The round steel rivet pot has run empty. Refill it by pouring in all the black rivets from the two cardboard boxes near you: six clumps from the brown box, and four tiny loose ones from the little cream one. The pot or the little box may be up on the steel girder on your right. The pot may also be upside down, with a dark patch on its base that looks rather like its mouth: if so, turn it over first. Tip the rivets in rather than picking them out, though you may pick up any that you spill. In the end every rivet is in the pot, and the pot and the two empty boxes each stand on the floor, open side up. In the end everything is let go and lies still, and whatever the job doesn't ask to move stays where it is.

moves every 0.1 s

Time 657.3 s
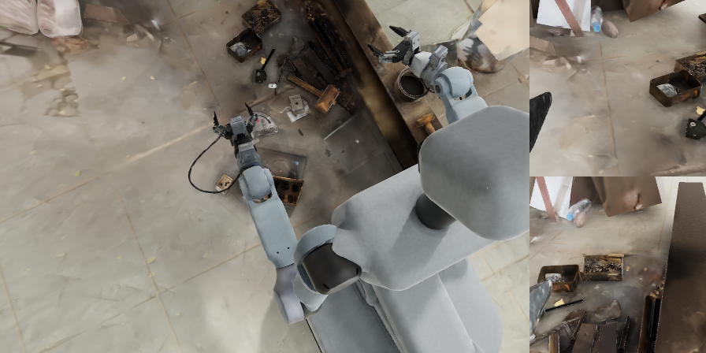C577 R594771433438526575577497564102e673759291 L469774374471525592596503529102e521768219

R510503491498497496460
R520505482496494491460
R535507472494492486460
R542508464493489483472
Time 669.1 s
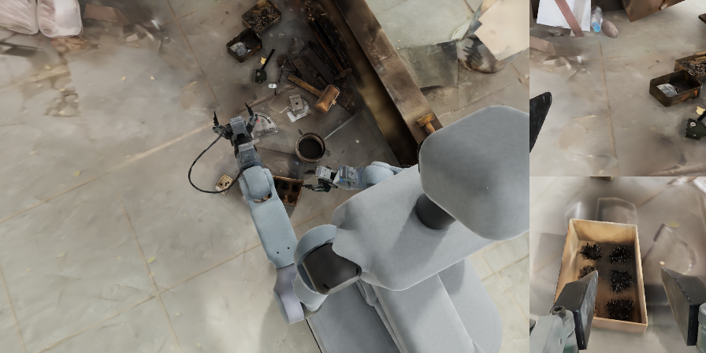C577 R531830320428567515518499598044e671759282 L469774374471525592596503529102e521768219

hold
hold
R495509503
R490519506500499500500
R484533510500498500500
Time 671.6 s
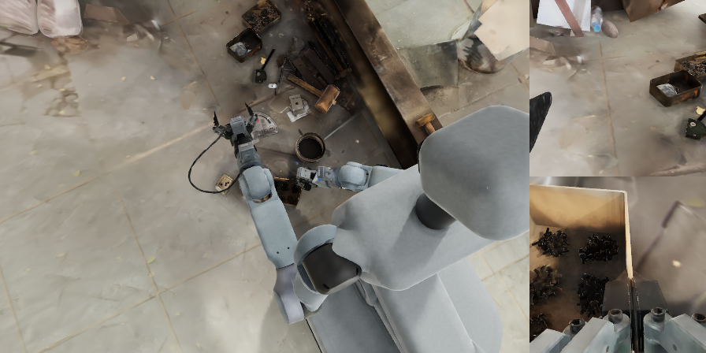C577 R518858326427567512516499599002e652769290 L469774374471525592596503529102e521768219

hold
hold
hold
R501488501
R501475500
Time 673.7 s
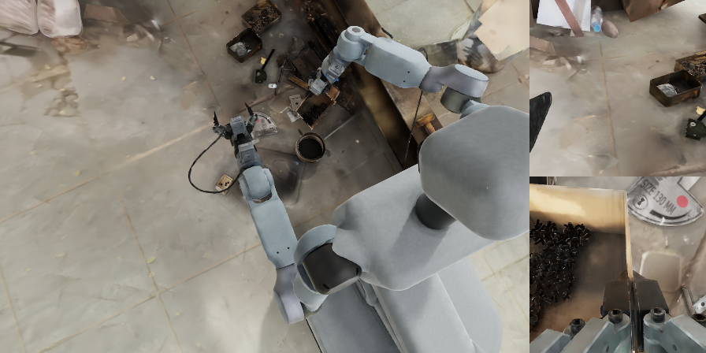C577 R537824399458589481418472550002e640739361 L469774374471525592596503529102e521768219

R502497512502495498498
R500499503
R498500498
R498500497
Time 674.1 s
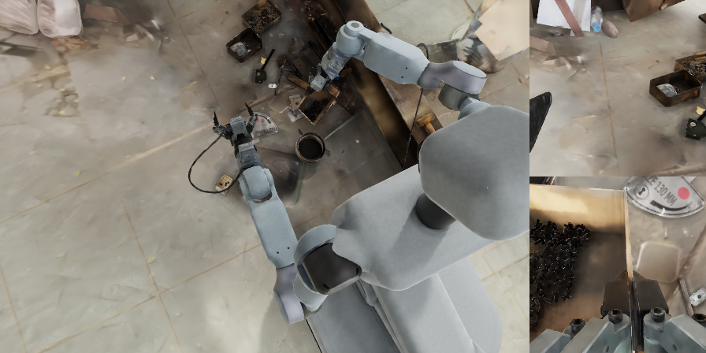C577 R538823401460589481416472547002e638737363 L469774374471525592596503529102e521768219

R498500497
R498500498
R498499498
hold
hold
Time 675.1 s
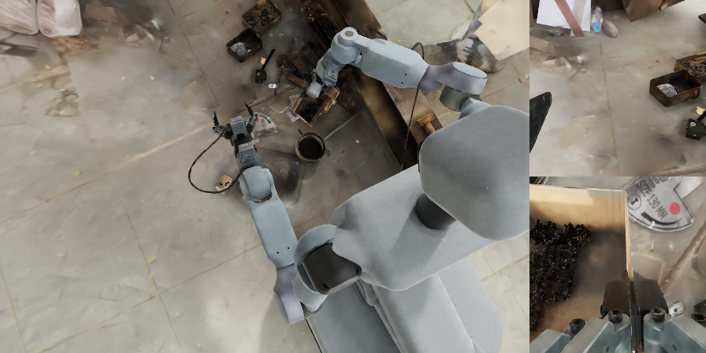C577 R532821396459591489412464531002e640738362 L469774374471525592596503529102e521768219

R476492466518481505498
R479492461519480507498
R488495459519481508498
R491496455518480508498
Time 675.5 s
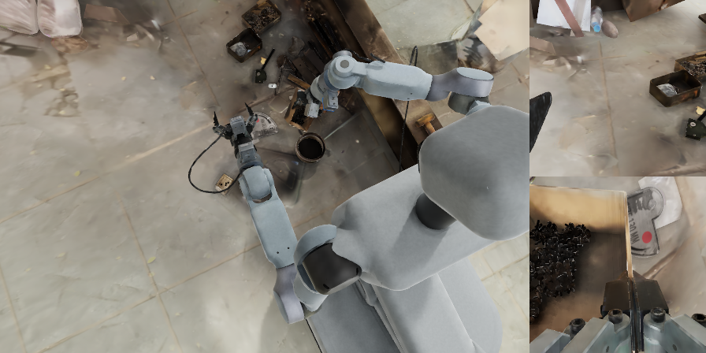C577 R524819384452588503412452495002e646739359 L469774374471525592596503529102e521768219

R499498454518482509498
R505498454519484512498
R512502456518486512498
R513504457516488512498
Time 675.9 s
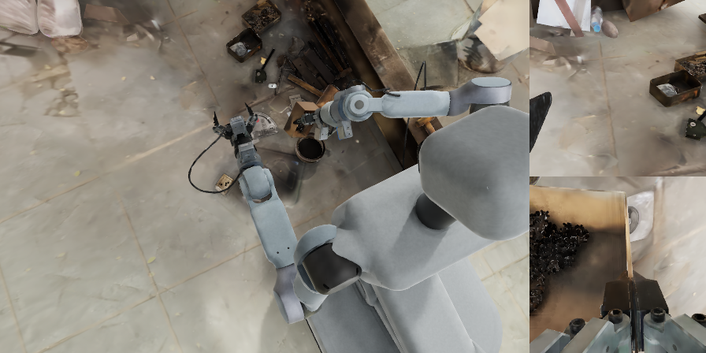C577 R525818369437576515425446463002e660739353 L469774374471525592596503529102e521768219

R513506465515491512498
R514508471514493512498
R514507475513494512498
R515507477512495511498
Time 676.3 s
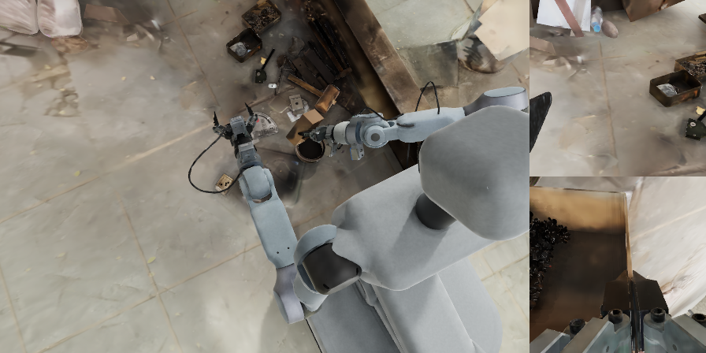C577 R530818360423559524439444444002e671739345 L469774374471525592596503529102e521768219

R516505478512496512498
R517505479513497512498
R520508481513498512498
R519510482512498512498
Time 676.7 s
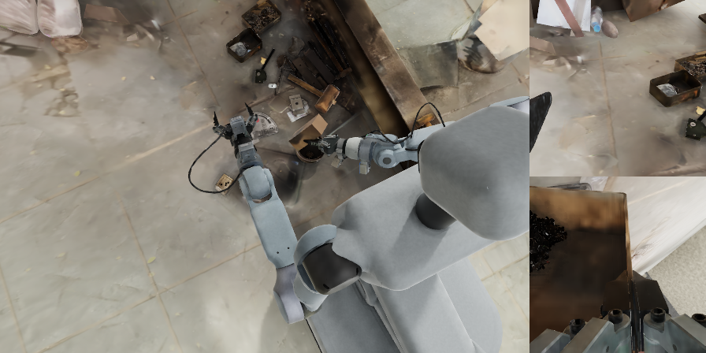C577 R534818353412538530453446430002e677740338 L469774374471525592596503529102e521768219

R519512483512498511498
R518512484513499511498e505518469
R514511485510499509498e505519467
R514512490507500507498
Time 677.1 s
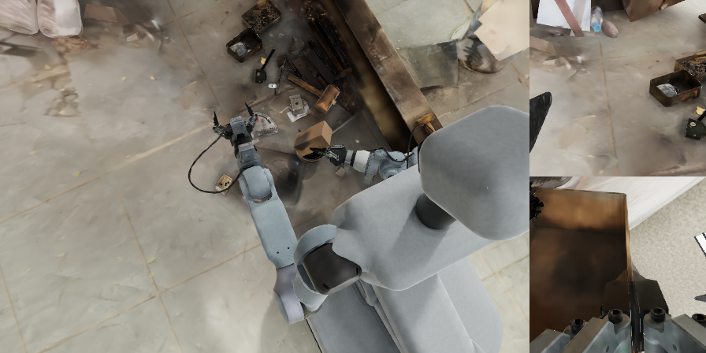C577 R540820347407518533462452421002e678745329 L469774374471525592596503529102e521768219

R508507498504500503498
R504506499e501503492
Re502502494
hold
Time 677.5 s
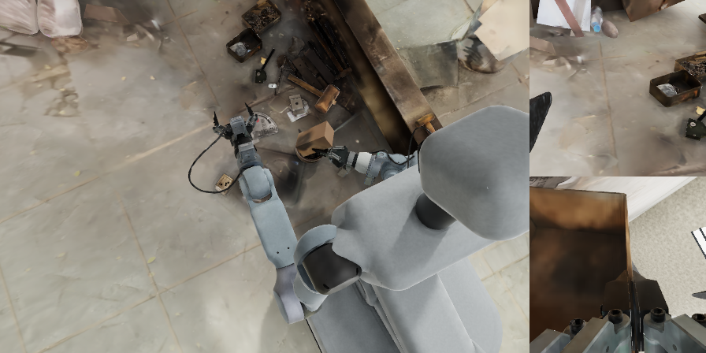C577 R541821347407517534463453420002e679747326 L469774374471525592596503529102e521768219

hold
hold
hold
hold
hold
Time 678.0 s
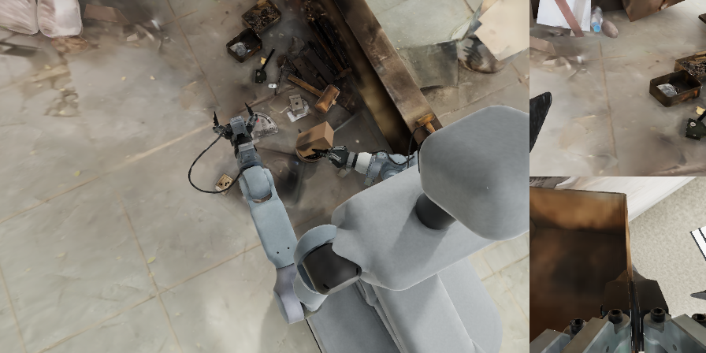C577 R541821347407516533463453420002e679747325 L469774374471525592596503529102e521768219

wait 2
R497498499495503500498
R495496498489505500498
R490491495481507501498
R488489495476509501498e507505479
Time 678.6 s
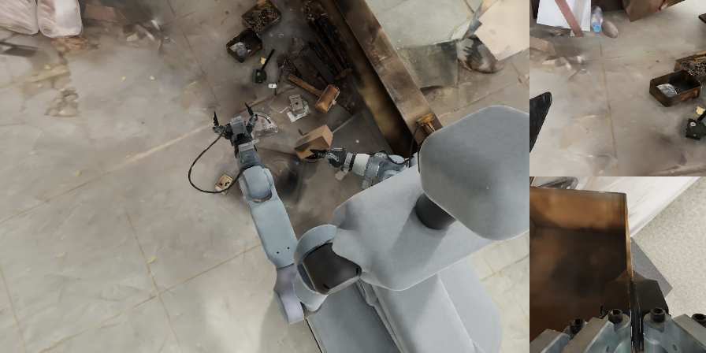C577 R539821346410524536457439434002e679747324 L469774374471525592596503529102e521768219

R484488493472511501498e506508473
R483488493468514501498
R479493490466514501498
R478500487466514502498
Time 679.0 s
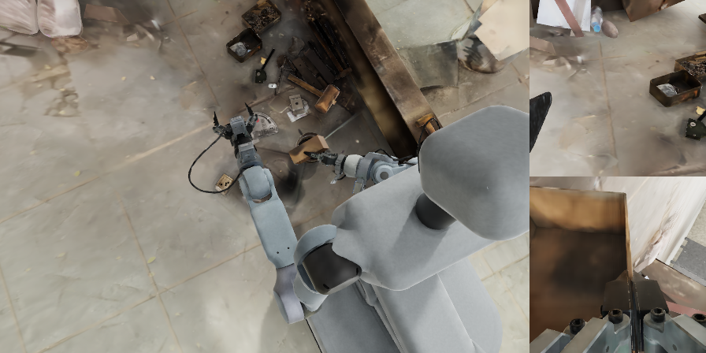C577 R532820342417541538449417478002e678751316 L469774374471525592596503529102e521768219

R477509485467514501498
R477516484467513500498
R477517485467513501498
R480520487466514500498e475520476
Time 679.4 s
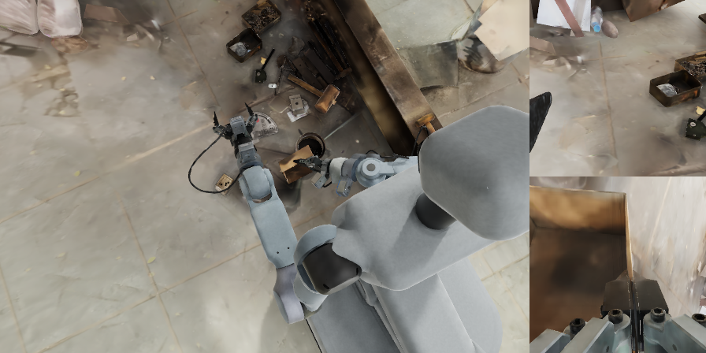C577 R523826335423557529451418529002e669760309 L469774374471525592596503529102e521768219

R483523487466514499498e475519476
R484523488467514500498
R486526489467514500498
R488528489467514499498
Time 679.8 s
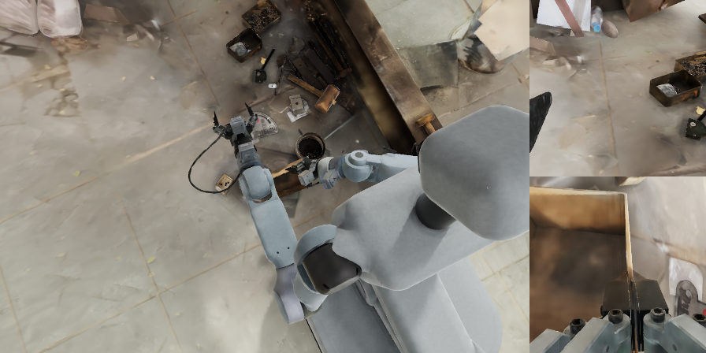C577 R516834330426566515460439569002e660766302 L469774374471525592596503529102e521768219

R491530492468513499498
R494532494469513499498
R499534497471512499498
R500534498473511499498
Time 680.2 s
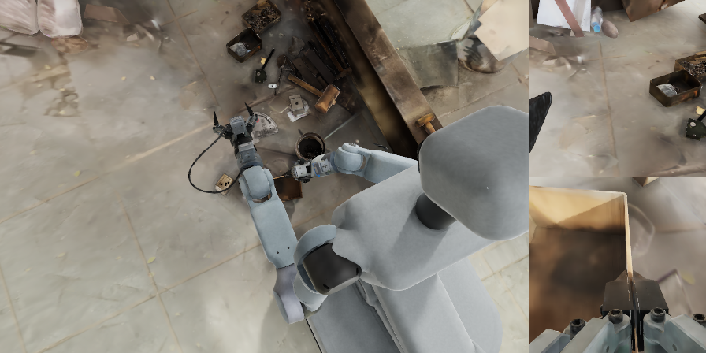C577 R513846326427568495476481595002e649770296 L469774374471525592596503529102e521768219

R502533500479509499498
R501530501485506499498e487503511
R501525500492503499498e493501515
R502520502
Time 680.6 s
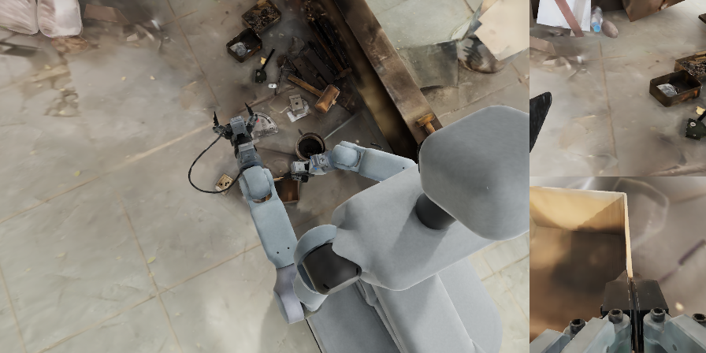C577 R512856326426567489484498599002e644771298 L469774374471525592596503529102e521768219

R502511500
R501504499
R501502499
R501502499
R501502499
R501502499
R501502500
R501502500
R501502500
R501502500
hold
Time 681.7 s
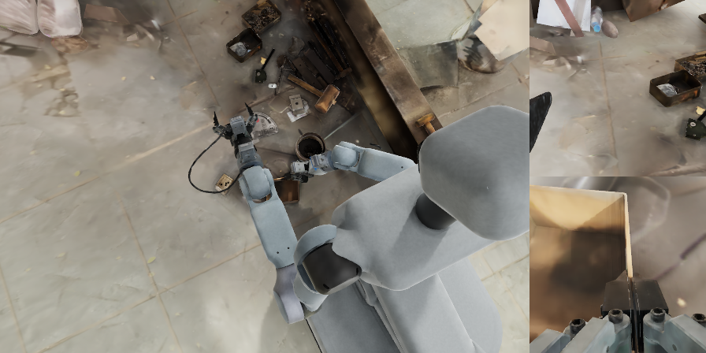C577 R512858326426567489484499599002e643771299 L469774374471525592596503529102e521768219

R501501499500500500540 L498510492499504500484
R501501499500500500540 L496519484497507500484
R500499500500500500534 L490536471494510501488
R499497501500500500515e503499509 L491542466493513501500e465476465
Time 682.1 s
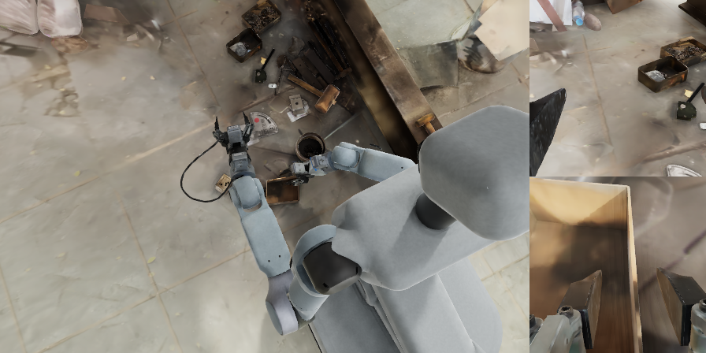C577 R513859326427567489484499599040e644771299 L469782367483528594599505516086e514763211

R502486502500500500505e512496510 L487550459491514501500e462473466
R505474503 L487551458491516501500
R510460504 L486553456491516500500
R516454504500501502500 L485553456492515500500
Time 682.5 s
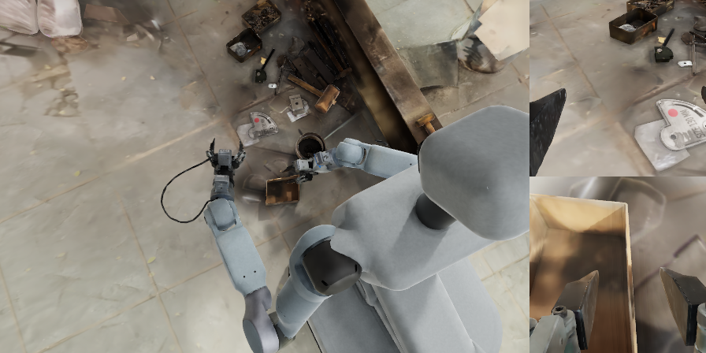C577 R517849327428568489484499599043e651769301 L465800351505538592599506492086e500753202

R528455514500506503500 L485553456492515501500
R537460519500510504500 L485554456491515501500
R544466523500512503500 L486553457491515500500
R545467523500512503500 L487551459492516500500
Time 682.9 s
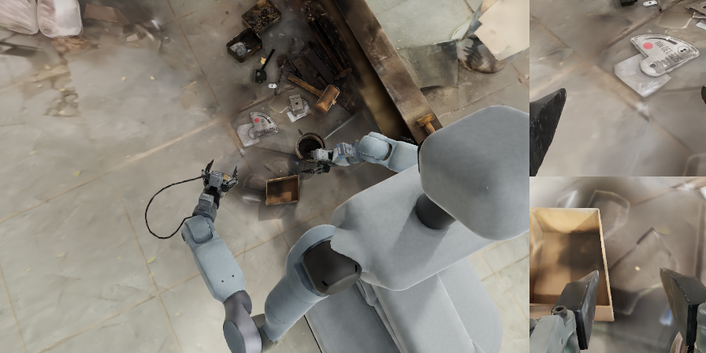C577 R533835335424565499497498600043e667762295 L462820335526547584595505468086e488747202

R545467525500512503500 L486551459492516500500
R546468525500512503500 L485551458491515501500
R546468525501512504500 L485546462492513501500
R547468524501512503500 L487541466493512500500
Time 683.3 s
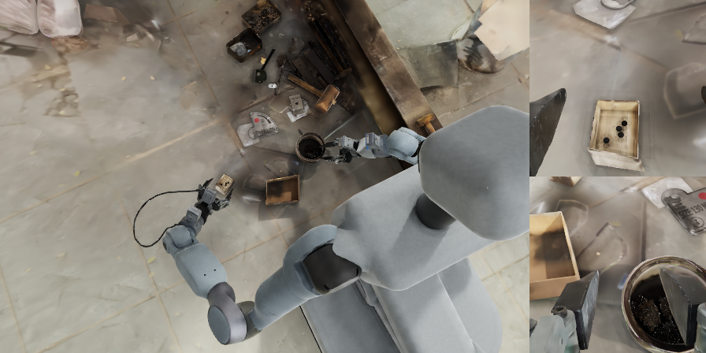C577 R551823346422562512514498599043e682751287 L458838319543555571585502447086e479747211

R547469524500512503500 L490531475495509500500
R546468524500512503500 L491523482496506501500
R543472522500511502500 L495512492498503500500
R538475519500509502500 L498504498
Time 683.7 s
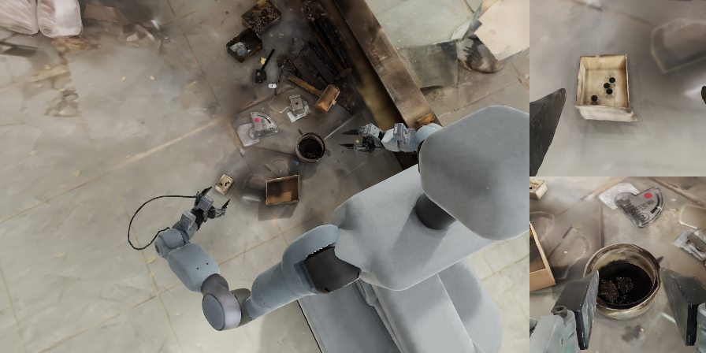C577 R569812355423559525529499596043e692740280 L455845313548558565581500441086e476748218

R528481515500507502500
R520486511500505501500
R509492505
R502496502
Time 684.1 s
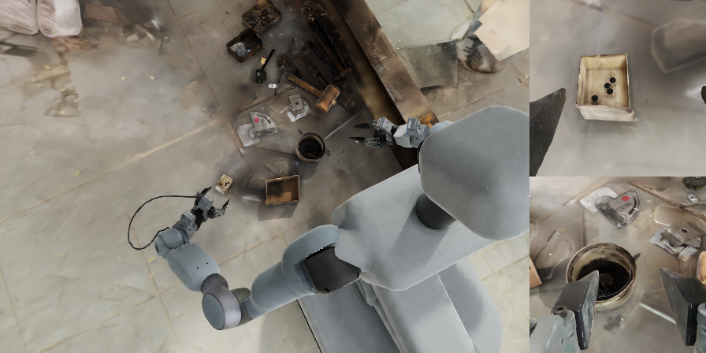C577 R577808358424558529535498594043e696734276 L455846313548558565581500441086e476748218

R499498499
R499498499
R498498499
R499498500
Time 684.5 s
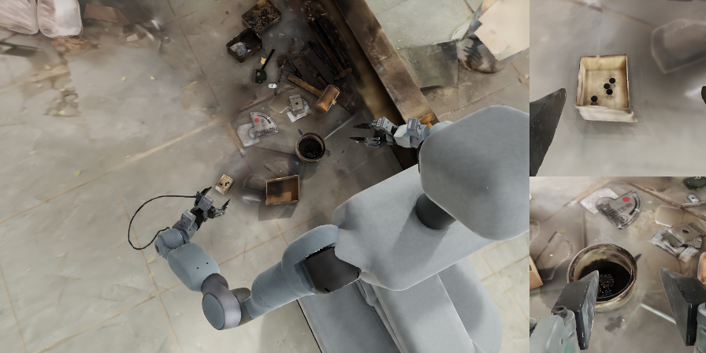C577 R576807358424558529535499594043e696734276 L455846313548558565581500441086e476749219

hold
hold
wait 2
L497508509
L495515518500499500500
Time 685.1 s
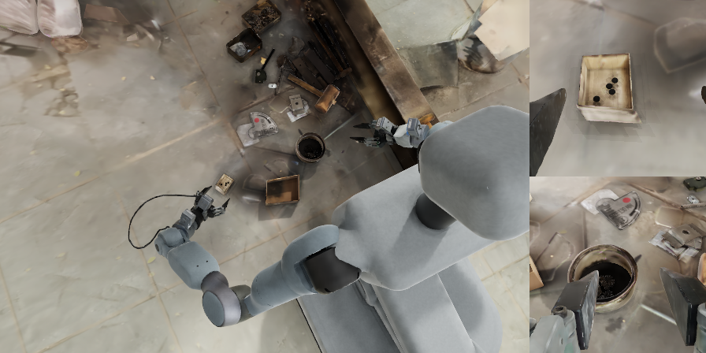C577 R576807358424558529535499594043e696734276 L455847315548558565581500441086e476750222

L497524526
L498531527500498501500
L502530522
L504527514
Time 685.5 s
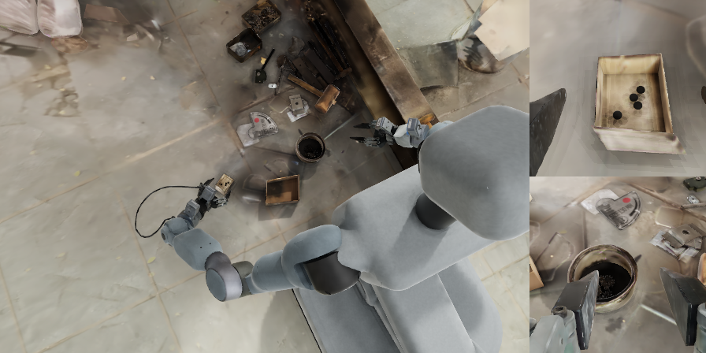C577 R576807358424558529535499594043e696734276 L456858325547558566581501442086e477755236

L503522507
L502517506
L499509503
L499504501
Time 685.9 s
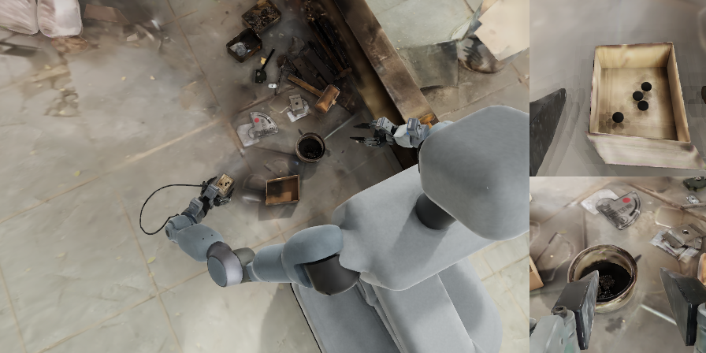C577 R576807358424558529535499594043e696734276 L457863327547558566582500442086e478757244

L498501499
hold
hold
L499501499499500500460
